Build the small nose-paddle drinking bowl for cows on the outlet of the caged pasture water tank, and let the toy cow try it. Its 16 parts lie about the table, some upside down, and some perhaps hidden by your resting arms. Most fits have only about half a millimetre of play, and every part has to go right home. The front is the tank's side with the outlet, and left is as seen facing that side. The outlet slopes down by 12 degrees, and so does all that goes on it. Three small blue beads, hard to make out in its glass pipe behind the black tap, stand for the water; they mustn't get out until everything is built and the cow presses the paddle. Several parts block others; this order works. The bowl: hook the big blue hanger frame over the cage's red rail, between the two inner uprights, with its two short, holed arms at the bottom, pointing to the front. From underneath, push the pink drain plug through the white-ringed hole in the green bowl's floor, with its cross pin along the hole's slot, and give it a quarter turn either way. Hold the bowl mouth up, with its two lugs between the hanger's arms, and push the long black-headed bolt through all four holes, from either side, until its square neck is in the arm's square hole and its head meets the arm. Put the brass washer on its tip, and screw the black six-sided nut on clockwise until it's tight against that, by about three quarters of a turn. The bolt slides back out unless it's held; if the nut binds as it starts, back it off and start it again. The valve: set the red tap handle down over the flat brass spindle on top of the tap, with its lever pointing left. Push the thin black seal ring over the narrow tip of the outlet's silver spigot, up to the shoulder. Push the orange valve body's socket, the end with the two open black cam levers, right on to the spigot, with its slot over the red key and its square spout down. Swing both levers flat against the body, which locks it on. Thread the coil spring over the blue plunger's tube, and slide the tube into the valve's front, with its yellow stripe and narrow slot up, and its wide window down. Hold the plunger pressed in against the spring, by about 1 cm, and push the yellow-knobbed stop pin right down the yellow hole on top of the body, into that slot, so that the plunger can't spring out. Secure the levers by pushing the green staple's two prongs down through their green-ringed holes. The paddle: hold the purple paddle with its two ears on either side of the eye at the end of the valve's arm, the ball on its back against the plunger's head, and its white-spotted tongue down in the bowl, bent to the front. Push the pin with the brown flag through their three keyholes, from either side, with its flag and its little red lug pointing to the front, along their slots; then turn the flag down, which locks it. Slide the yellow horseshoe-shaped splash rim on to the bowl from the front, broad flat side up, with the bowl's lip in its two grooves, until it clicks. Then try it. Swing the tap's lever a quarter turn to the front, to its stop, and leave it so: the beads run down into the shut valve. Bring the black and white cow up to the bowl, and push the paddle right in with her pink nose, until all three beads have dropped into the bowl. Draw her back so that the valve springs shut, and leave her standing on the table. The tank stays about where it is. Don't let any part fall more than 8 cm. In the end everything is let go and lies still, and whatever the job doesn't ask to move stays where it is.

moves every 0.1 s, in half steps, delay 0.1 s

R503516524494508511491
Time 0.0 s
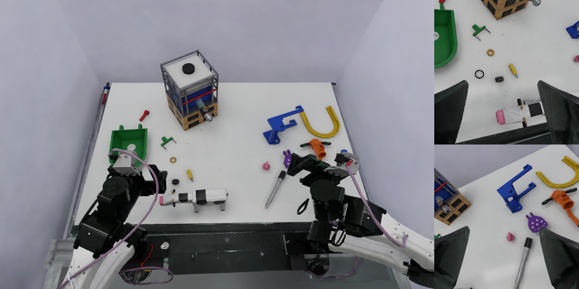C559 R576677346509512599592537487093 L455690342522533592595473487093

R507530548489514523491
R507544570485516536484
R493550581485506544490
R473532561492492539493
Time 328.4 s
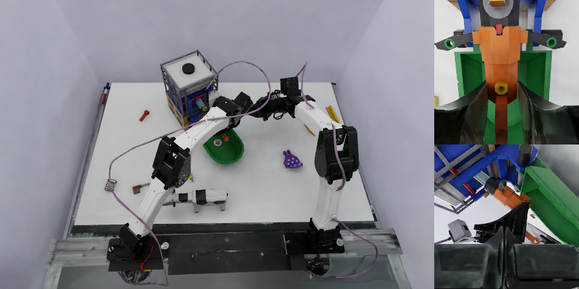C559 R530705414421551533526577442000 L506719403467576556586501550036

R440524552473510516500 L492494510
R450520544476510513500 L492494510
R456516534482508512500 L492494510
R463512529488506509500 L492494510
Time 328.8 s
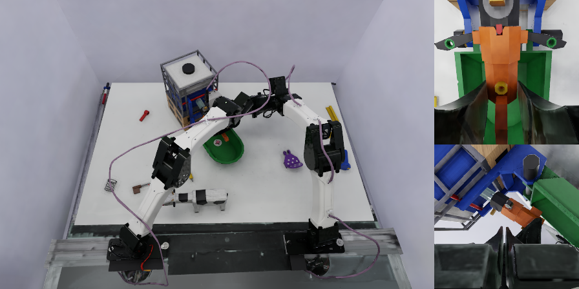C559 R522709421419550530519571432000 L506719403467576556586501550036

R466510524492504508500 L492494510
R472512521493502506500 L492494510
R475512518495502503500 L492494510
R477512517495502503500 L492494510
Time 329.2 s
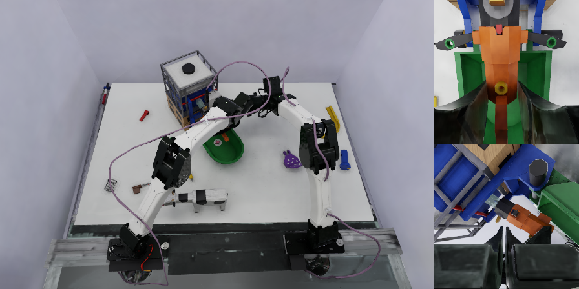C559 R518711423418549530515569429000 L506719403467576556586501550036

R479512515 L492494510
R479514515 L492494510
R479514515497502503500 L492494512
R484512512 L492494510
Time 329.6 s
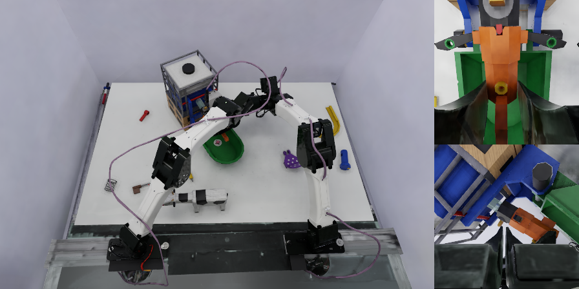C559 R516711424418549530514568428000 L506719403467576556586501550036

R488510511 L492494510
R492506508 L492494510
R493506508 L492494510
R493508508 L492494510
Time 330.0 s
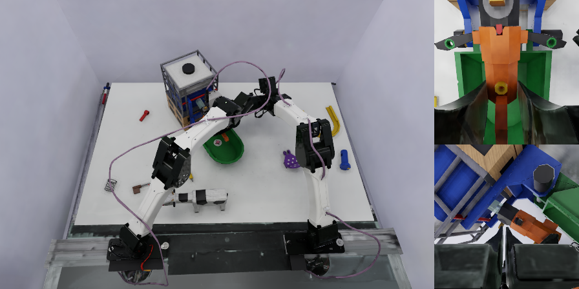C559 R515712425418548530513567427000 L506719403467576556586501550036

R493508508 L492494510
R495508507 L492494510
R497506503 L492494510
R498504502 L492494510
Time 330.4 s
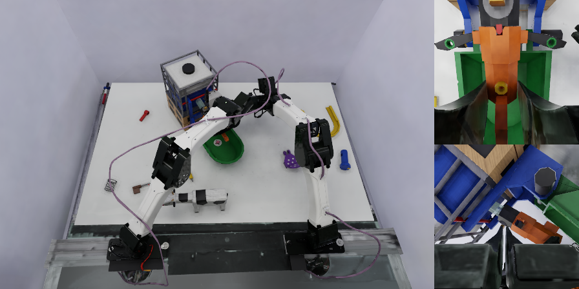C559 R515713426417548529513567427000 L506719403467576556586501550036

L492494510
L492494510
L492494510
L492494510
L492494510
R490506502 L492494510
R479512505 L492494510
R469516507 L492494510
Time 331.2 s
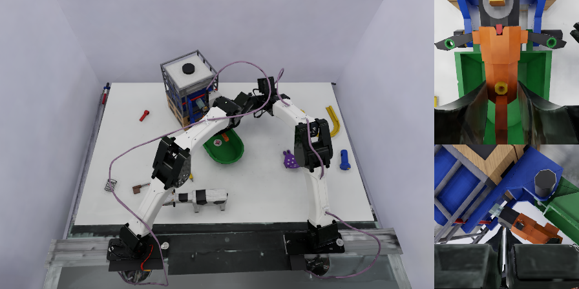C559 R514713426418548530513567427000 L506719403467576556586501550036

R462520506502500500500 L492494510
R471516500 L492494510
R483512498 L492494510
R501506494 L492494510
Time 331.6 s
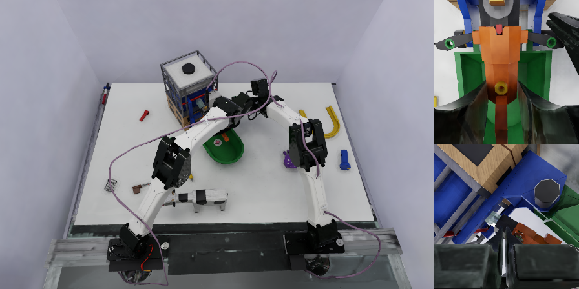C559 R508716426418548529514568428000 L506719403467576556586501550036

R513508487 L492494510
R520512477 L492494510
R520506471 L492494510
R517488467 L492494510
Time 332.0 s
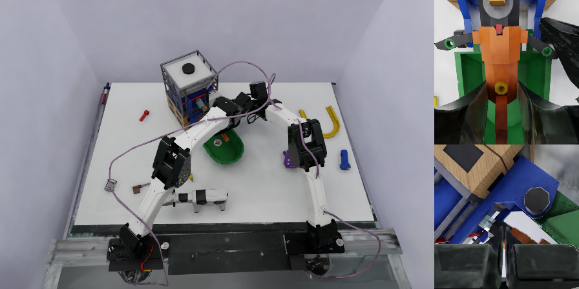C559 R509722424418550529514566426000 L506719403467576556586501550036

R516470470507500503500 L492494510
R512454471511500504500 L492494510
R508448472513500505500 L492494510
R505452476511500504500 L492494512
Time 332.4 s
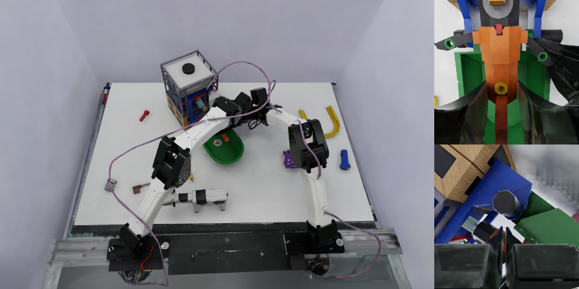C559 R510724420419551528514565425000 L506719403467576556586501550036

R501456477509500504500 L492492510
R502458479509500504500 L492494510
R501460475507500505500 L492494510
R496460474507498505500 L492494510
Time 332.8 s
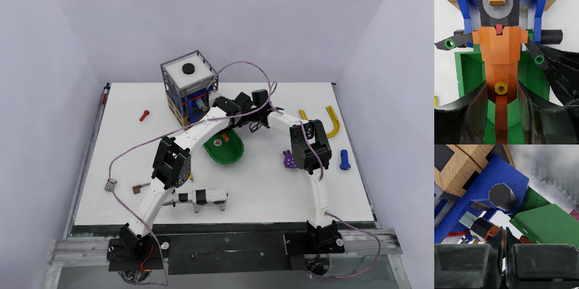C559 R511724418419550530513566426000 L506719403467576556586501550036

R494460473507498503500 L492494510
R492460471507498503500 L492494510
R494458475507498503500 L492494510
R496458480507498505500 L492494510
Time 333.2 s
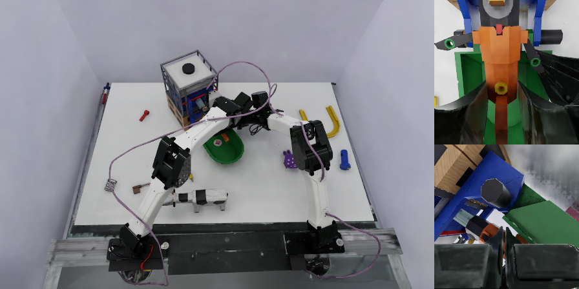C559 R510725416419550530514566426000 L506719403467576556586501550036

R499456486507498505500 L492494510
R499456488507498505500 L492494510
R501458485505498503500 L492494510
R501458485505498503500 L492494510
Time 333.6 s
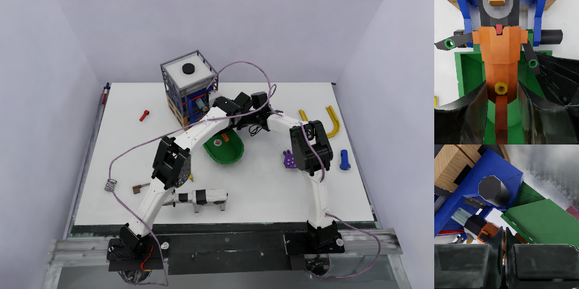C559 R510724416419550530513566426000 L506719403467576556586501550036

R499460488505498503500 L492494510
R498466492505498505500 L492494510
R495468495505496505500 L492494510
R493468497505496505500 L492494510
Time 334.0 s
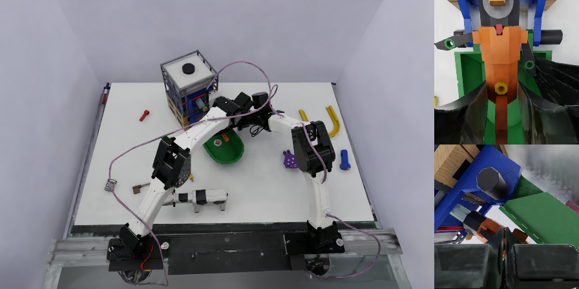C559 R511723414419551530513565426000 L506719403467576556586501550036

R494470499507496505500 L492492510
R494470501507496505500 L492494510
R492472502508496507500 L492494510
R492472502508496507500 L492494510
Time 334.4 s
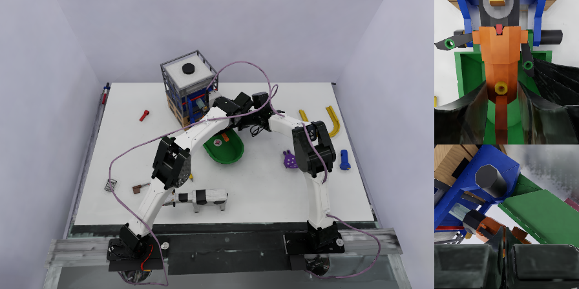C559 R511721414419550531513566426000 L506719403467576556586501550036

R492490500503496505500 L492494510
R491492498503496505500 L492494510
R491492498503496503500 L492494510
R491492498503496503500 L492494510
R491494498503496503500 L492494510
R492494500503496503500 L492494510
R491494498503496503500 L492494510
R494494499503496503500 L492494510
R494494499 L492494510
R494494499 L492494510
R494494499 L492494510
R494494499 L492494510
R494494499 L492494510
R494494499 L497496507502498498490
R494494499 L502498502498500500490
R494494499 L502498502500500500514
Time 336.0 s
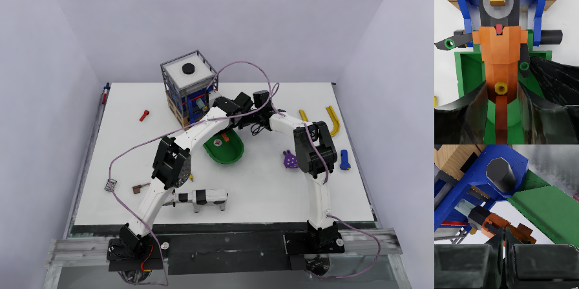C559 R511720415419549532512568428000 L506719403467576556586501551036

R493498495 L500498502500500500511
R495516489493498497500 L500498502500500498510
R519562494480512484500 L517512484490506492500
R527576492471514482500 L528520479485508487500
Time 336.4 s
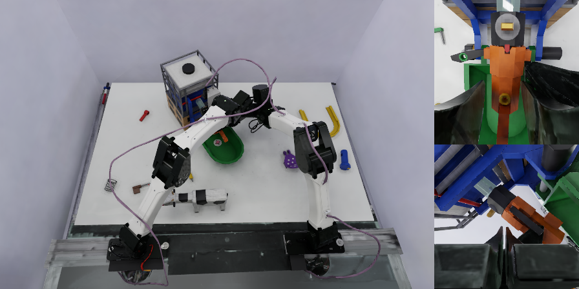C559 R507710416413537531511577437000 L502716407460570559585503553046

R527576492471514482500 L528520479485508487500
R525574490473512481500 L532510470485508487500
R523566493476512483500 L539498463485508487500
R520552496482510485500 L546480447485508487500
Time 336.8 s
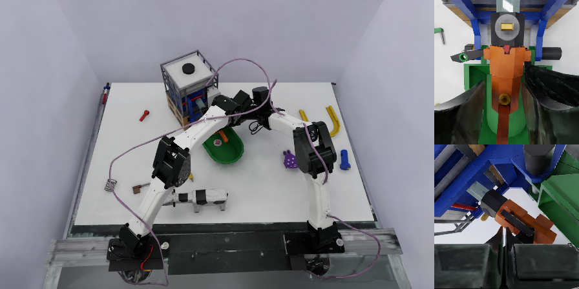C559 R508714415414541530511573432000 L502716407461570559585503553046

R516538500487508489500 L553468433485508487500
R515532501490506490500 L545488437481506490500
R513530503492506490500 L537516434476508495500
R511528506492506492500 L526540441473508500500
